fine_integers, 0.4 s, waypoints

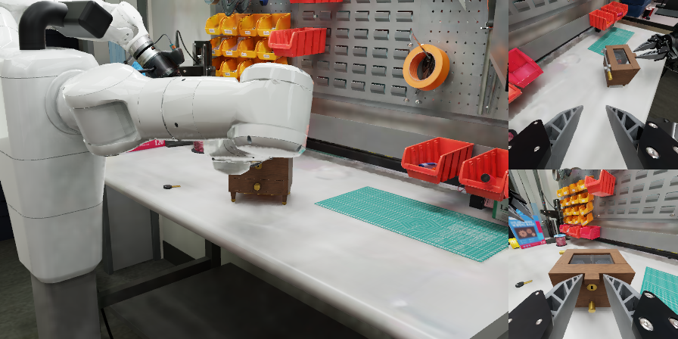R 467 -61 140, 79 55 -27, 58 -82 0, 33. L 492 240 222, 35 -57 -74, -86 -51 0, 36. Camera -434 -978 471, 67 69 -28, 72 -70 0
46650,-6074,13957,-21462,-6831,-16220,3304,49201,23991,22207,23005,-13072,8848,3623

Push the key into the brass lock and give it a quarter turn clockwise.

43277,-8721,15461,-21425,-6820,-16268,3342,49196,24003,22194,23000,-13082,8857,3593
